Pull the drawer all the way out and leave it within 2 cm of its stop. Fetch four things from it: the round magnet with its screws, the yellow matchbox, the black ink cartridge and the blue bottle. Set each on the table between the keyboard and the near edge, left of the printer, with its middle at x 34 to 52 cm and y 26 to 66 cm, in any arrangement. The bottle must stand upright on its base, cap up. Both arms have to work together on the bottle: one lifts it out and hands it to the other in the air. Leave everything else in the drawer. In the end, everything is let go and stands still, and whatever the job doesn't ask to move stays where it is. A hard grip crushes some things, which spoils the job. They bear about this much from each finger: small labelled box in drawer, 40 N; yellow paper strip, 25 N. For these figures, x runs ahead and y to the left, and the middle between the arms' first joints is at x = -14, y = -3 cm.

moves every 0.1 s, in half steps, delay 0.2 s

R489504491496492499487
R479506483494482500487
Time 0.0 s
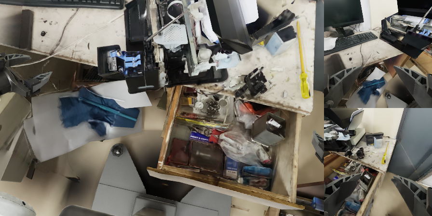C572 R609670290490558581599499513079e562655186 L413670339549558565580500440079e408658227

R463512467489468497492
R451520454484458494500
R440524444479450492500e559432444
R435526440479446492500e565420444
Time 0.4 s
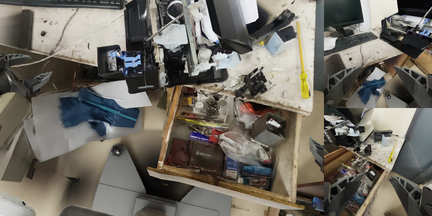C572 R603671285477562575595498530067e566651182 L413670339549558565580500440079e408658227

R434532431475444486500
R433530432477444486500
R432524436481444485500
R432524436483444484500e545426475
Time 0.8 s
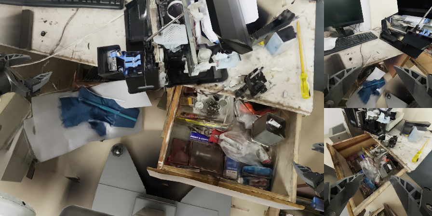C572 R590676274458573553577498564067e577638174 L413670339549558565580500440079e408658227

R428534438486444481500e545420475
R424550432484442480500
R421576442487452485500
R421594456492460488500
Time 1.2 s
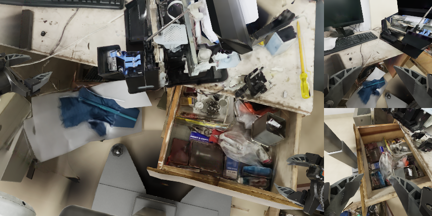C572 R577682262452584527546498589067e584627170 L413670339549558565580500440079e408658227

R432598474494478495500e532466518
R449592488496490499500e532476526
R471574486494496500500
R479552493
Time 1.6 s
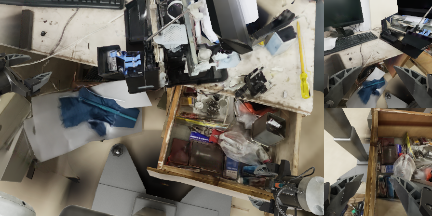C572 R563699256455588514526498597067e588622171 L413670339549558565580500440079e408658227

R492524502
R498508501
hold
hold
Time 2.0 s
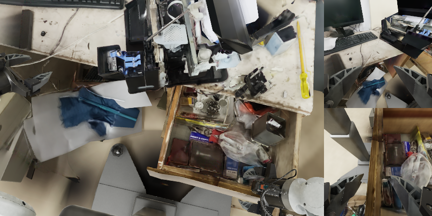C572 R560708255454588511525500597067e590622174 L413670339549558565580500440079e408658227

hold
R499500498502500499460
R499500496502500499460
R499500496500500500460
R500500500500500500465
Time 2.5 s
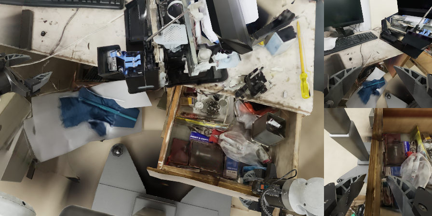C572 R560708255454588512525500597045e590622174 L413670339549558565580500440079e408658227

R501498502500500500473
R501498502500500500473
R498498492500500500473
R496498485
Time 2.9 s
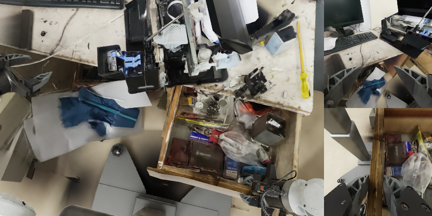C572 R560708254454588511525500597028e589622173 L413670339549558565580500440079e408658227

R490498465
R488500451
R485500442
R484500438
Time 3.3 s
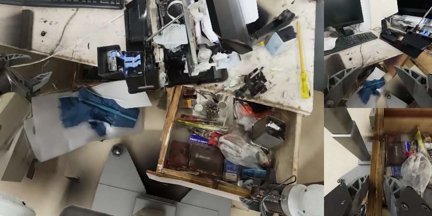C572 R559708250455588512525499597028e587620170 L413670339549558565580500440079e408658227

R484500436
R484500436
R486500444
R488500449
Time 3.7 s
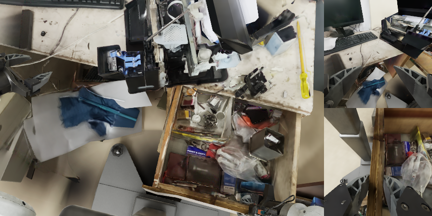C572 R556708240455588513525499597028e581617161 L413670339549558565580500440079e408658227

R488500460e458496469
R491500467e457504473
R495500483
R497500490
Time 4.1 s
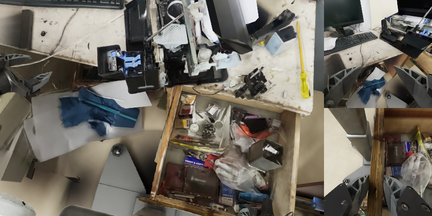C572 R554708232455588512525499597028e575614155 L413670339549558565580500440079e408658227

R498500492
R498500492
R498500492
R498500492
R498500492
R498500492
R499500496498498501514
R500498500498498501514
R500476500498500501512
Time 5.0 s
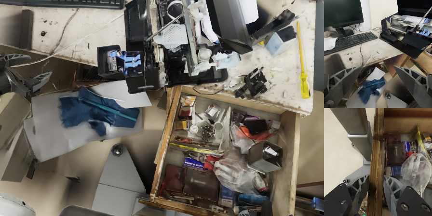C572 R554708231455588512525499597029e572615154 L413670339549558565580500440079e408658227

R500456500e473500485
R500432500e467494478
R502416506501500498500
R528432525491496482500
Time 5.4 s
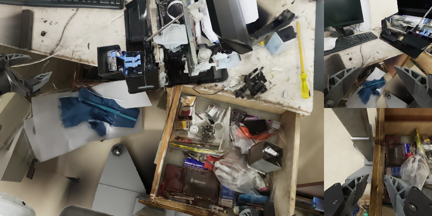C572 R554702230454588511525501597041e571614153 L413670339549558565580500440079e408658227

R553452545481492470500
R571474573478488459500
R583490584473486450500e671446675
R575514572472488454500e651410700
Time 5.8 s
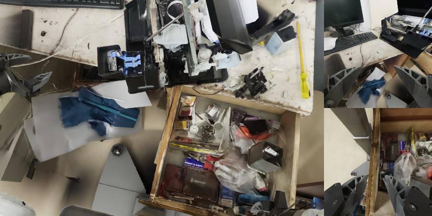C572 R561691236467594501524507597041e580612161 L413670339549558565580500440079e408658227

R570534557474490460500
R553574524479494471500
R543604504485494477500
R524612474488496489500
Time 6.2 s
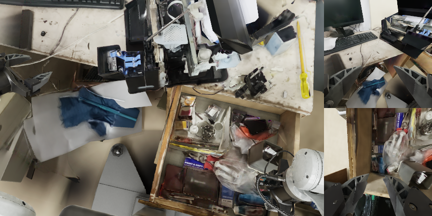C572 R574695251495599484523517596041e605598196 L413670339549558565580500440079e408658227

R511606468493496496500
R502578470e491516569
R500556479e491508561
R502528487
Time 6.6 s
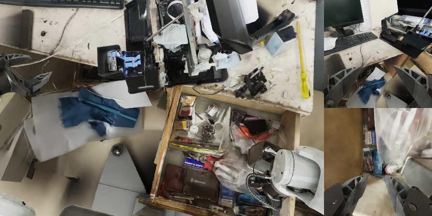C572 R578715249502598480522519596041e607592222 L413670339549558565580500440079e408658227

R501510489
R500502494
hold
hold
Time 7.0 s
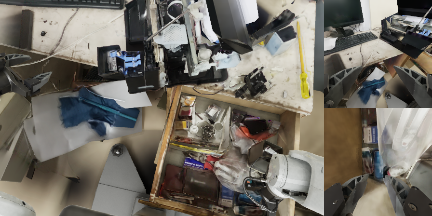C572 R578720248502598479521520596041e606593228 L413670339549558565580500440079e408658227

R499516498
R499534498501502504500
R499546496
R500548492501502504500e483510555
R500544492e474502576
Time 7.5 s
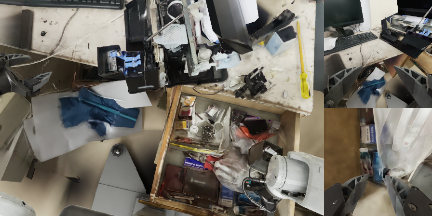C572 R578725248501598480522519596041e605594231 L413670339549558565580500440079e408658227

R507540488
R506530492
R505524490
R505512494
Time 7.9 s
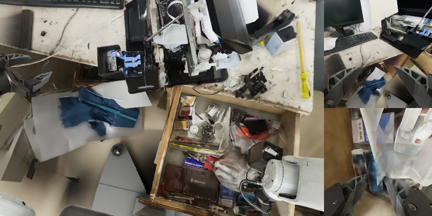C572 R577733247498598481523519596041e601596243 L413670339549558565580500440079e408658227

R505504494
hold
hold
R500500500500500500492
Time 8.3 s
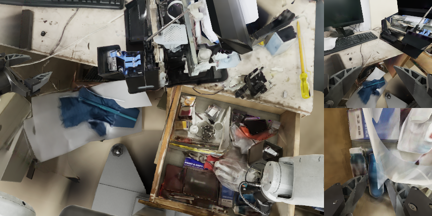C572 R578735246499598480522519596041e597596251 L413670339549558565580500440079e408658227

R500500500500500500492
R500500500500500500484
R500500500500500500484e495496510
R500500500500500500484e495496510
